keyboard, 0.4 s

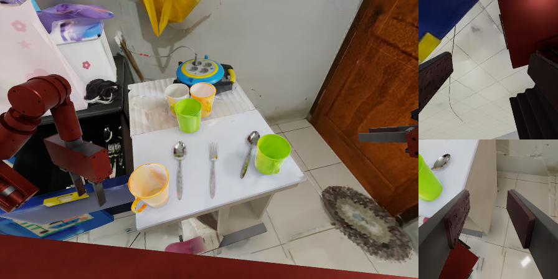R 378 346 314, -41 70 58, 87 10 49, 36. L -329 519 245, -5 94 -33, 91 -9 -41, 72. Base. Head 6 49. Camera 494, 0 76 66, 100 0 0

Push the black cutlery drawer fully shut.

L> d3 f26 x59
